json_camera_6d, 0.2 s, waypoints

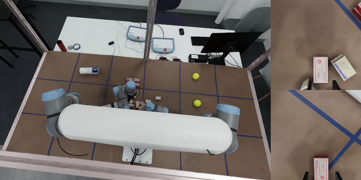R 89 225 1562, -10 31 94, -85 46 -24, 56. L -45 96 1621, -3 46 89, 72 -60 33, 44. Camera 1573, 1 -43 -90
{"right": {"position": [0.089, 0.225, 1.562], "rotation": [0.514, 0.828, -0.221, -0.852, 0.465, -0.241], "gripper": 0.056}, "left": {"position": [-0.045, 0.096, 1.621], "rotation": [-0.688, -0.655, 0.312, 0.725, -0.603, 0.334], "gripper": 0.044}}

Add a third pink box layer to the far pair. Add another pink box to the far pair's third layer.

{"right": {"position": [0.088, 0.226, 1.570], "rotation": [0.514, 0.829, -0.221, -0.852, 0.464, -0.241], "gripper": 0.056}, "left": {"position": [-0.045, 0.099, 1.628], "rotation": [-0.689, -0.655, 0.312, 0.724, -0.603, 0.333], "gripper": 0.045}}
